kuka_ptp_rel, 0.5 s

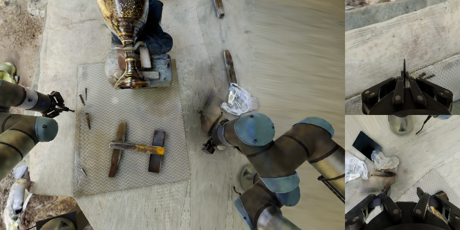R joints 110 -111 128 -108 -91 -19, 261 -242 182, 0 0 -100, -64 77 0, 80. L joints 71 -70 112 -136 -102 100, 547 371 51, 1 -21 -98, 88 -47 11, 8. Camera 267 -7 820, 18 -15 -97, -22 -97 11

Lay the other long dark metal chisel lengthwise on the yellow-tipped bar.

R: GRIP(80.2)
L: PTP_REL {A1 0.03, A2 -5.42, A3 8.85, A4 -14.63, A5 -0.06, A6 -0.11}
L: GRIP(0.2)
